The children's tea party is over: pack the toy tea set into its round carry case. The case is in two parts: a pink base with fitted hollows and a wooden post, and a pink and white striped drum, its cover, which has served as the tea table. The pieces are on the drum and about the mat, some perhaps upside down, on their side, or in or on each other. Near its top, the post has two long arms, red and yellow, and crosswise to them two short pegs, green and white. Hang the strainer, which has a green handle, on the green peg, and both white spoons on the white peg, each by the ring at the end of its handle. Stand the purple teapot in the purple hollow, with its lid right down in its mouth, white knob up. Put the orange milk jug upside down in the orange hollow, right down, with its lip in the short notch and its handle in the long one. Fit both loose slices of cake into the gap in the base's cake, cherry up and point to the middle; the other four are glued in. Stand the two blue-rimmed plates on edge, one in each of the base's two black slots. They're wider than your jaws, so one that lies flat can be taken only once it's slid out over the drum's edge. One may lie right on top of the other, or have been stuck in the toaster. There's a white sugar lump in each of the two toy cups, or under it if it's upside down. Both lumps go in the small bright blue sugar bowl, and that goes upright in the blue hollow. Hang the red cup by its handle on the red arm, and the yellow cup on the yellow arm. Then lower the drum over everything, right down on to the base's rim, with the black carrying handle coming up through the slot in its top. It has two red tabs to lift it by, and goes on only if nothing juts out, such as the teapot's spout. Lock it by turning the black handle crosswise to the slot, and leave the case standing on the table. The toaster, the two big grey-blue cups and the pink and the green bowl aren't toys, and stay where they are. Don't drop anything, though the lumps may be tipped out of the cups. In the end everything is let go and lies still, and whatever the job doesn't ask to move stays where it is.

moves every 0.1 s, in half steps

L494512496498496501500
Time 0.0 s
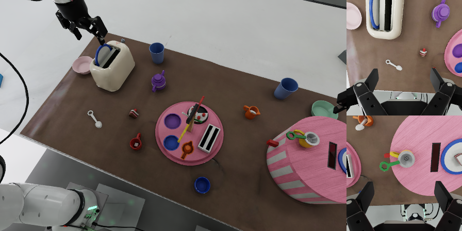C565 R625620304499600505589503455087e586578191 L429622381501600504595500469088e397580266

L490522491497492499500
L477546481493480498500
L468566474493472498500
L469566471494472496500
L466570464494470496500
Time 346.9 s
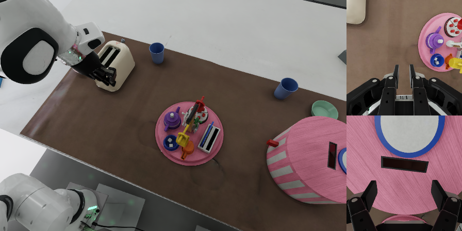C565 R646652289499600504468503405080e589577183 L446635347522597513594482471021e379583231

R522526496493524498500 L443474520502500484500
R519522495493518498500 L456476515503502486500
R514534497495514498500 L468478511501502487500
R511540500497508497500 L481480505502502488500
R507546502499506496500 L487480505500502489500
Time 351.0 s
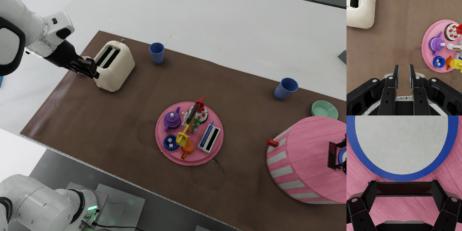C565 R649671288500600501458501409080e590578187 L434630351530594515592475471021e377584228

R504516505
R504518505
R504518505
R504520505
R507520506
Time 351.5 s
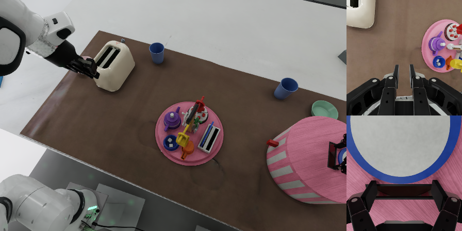C565 R648672288500600501459501409080e590578187 L434631351530594515592476471021e377584228

R507520506
R500500500
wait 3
R503502501
R505502502
R512504502
R517506500
R525506497
R530506495
R534506493
R536506494
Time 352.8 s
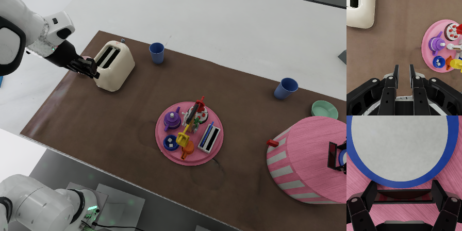C565 R651672287500600501457501410080e590578187 L434631351530594515592476471021e377584228

R538506494
R540506493
R543506494
R543506494
R543506494
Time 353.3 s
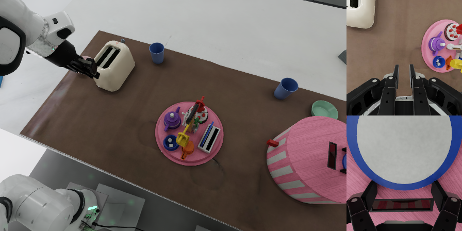C565 R655672285500600501457501410080e591578186 L434631351530594515592476471021e377584228

R543506496
R538506498
R537506501
R537506501
R537506501
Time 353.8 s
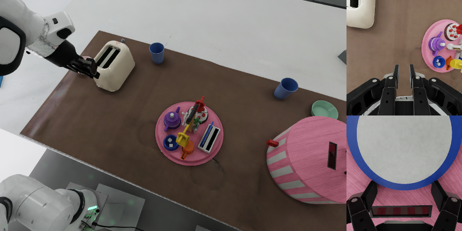C565 R657672283500600501457501410080e591578186 L434631352530594515592476471021e377584228

R537506501
R537506501
R533506502
R530506505
R526506507
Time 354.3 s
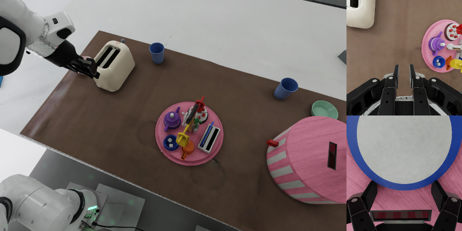C565 R660672282500600501457501410080e591578187 L434631352530594515592476471021e377584228

R524506508
R522506506
R522506506
R520506507
R513506506
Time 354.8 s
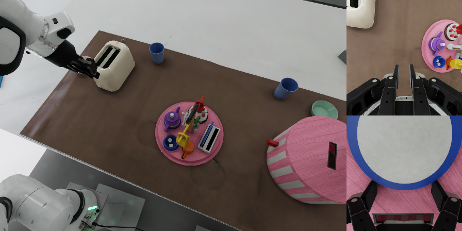C565 R662672283501600501458501409080e592578188 L434631352530594515592475471021e377584228

R506506504
R503506503
R501504502
R501504502
R500504500
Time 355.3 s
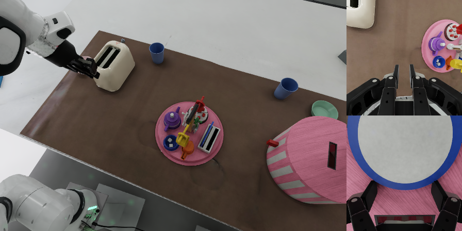C565 R663672283501600500458501409080e592578189 L434631352530594515592475471021e377584228

R498504501
R498504501
R496504501
R496504501
R496492501
R496480501
R498456501503498503500
R497430499508496503500
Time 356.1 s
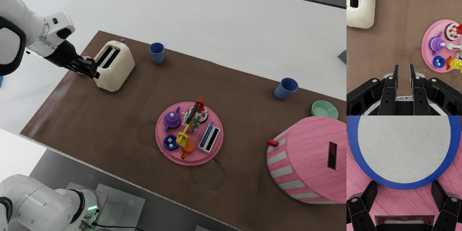C565 R664671283500600500459500409080e593578189 L434631352530594515592475471021e377584228

R505422496519490505500
R506424489529484508500
R509434479539480511500
R511440472546476512500
R510446470550474513500
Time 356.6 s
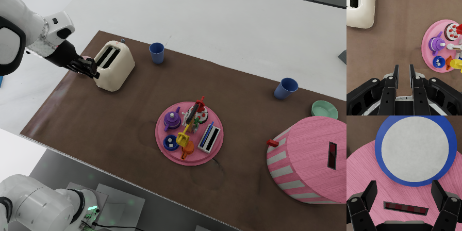C565 R670661282494599516470514405080e593578185 L434631352530594515592475471021e377584228

R505454470552474512500
R502460471552474512500
R500464474552474512500
R500468474552474512500
R503470475552474512500
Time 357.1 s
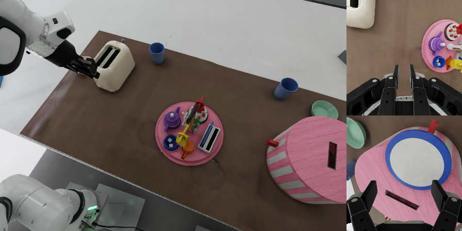C565 R677657277482589542485540409080e594578179 L434631352530594515592475471021e377584228

R501476476550474513460
R502480478548472513460
R505488481548472513460
R511494485546472514471
R520500490546472512488
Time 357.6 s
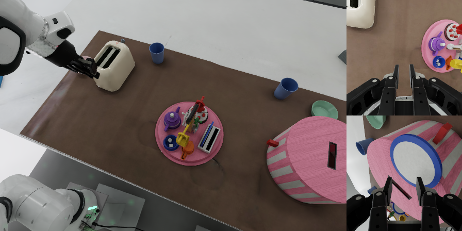C565 R681655270467570563496566425036e598579180 L434631352530594515592475471021e377584228

R526502494543472511494
R531506496543472511500
R535512495540472510500
R536518492540472510500
R535522491540472510500
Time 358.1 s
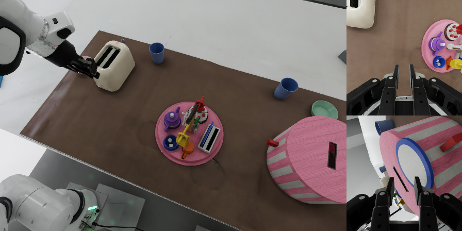C565 R686658266450547573502585447033e610585198 L434631352530594515592475471021e377584228

R531522492542470509500
R528522495543470511500
R526520496543470511500
R526516494543470511500
R526512494542468509500
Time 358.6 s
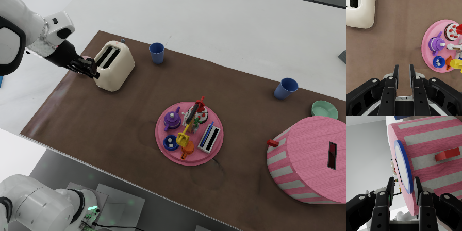C565 R691666263435522573503596474033e631601208 L434631352530594515592475471021e377584228

R527510492544468508500
R519498499530476505500
R513498501528476506500
R509494505530476505500
R503484507522480502500
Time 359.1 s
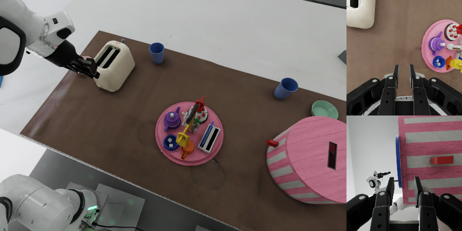C565 R695672261425503567500600495033e645617208 L434631352530594515592475471021e377584228

R496482512513486501500
R490476517506490500500
R481468523504494499500
R477464524
R475466525
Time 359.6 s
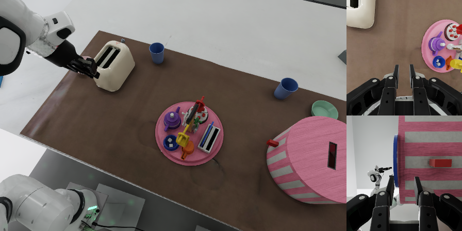C565 R694673261423500564500600500033e648621208 L434631352530594515592475471021e377584228

R474466525
R475466523
R478466520
R479466517
R480466514
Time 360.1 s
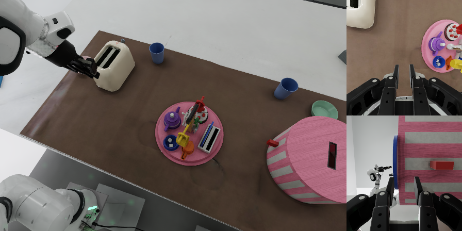C565 R693673263422500563500600500033e647621209 L434631352530594515592475471021e377584228

R482466514
R481468512
R486474508
R493486503
hold
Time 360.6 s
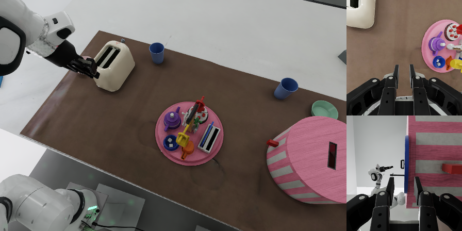C565 R691668265422499563500600502033e645617209 L434631352530594515592476471021e377584228

R500506496
R502508495
R501508497
R502506499
R500504500
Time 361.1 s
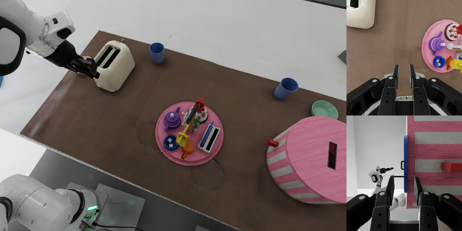C565 R691669264423499564499600500033e644617209 L434631352530594515592476471021e377584228

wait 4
R504502500
R504502500
R504502499
hold
R504502499
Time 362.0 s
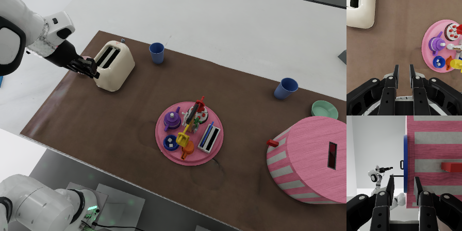C565 R691668265422500563500600500033e644617209 L434631352530594515592476471021e377584228

R502504499
R502504499
R502504499
hold
hold
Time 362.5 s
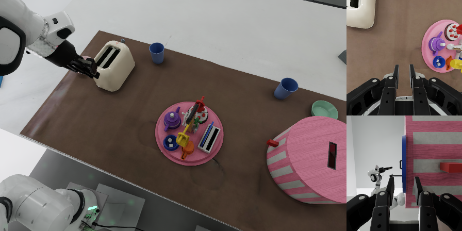C565 R691669265422500563500600500033e645617209 L434631352530594515592476471021e377584228

hold
R501496497
R501496497
R501496497
hold
hold
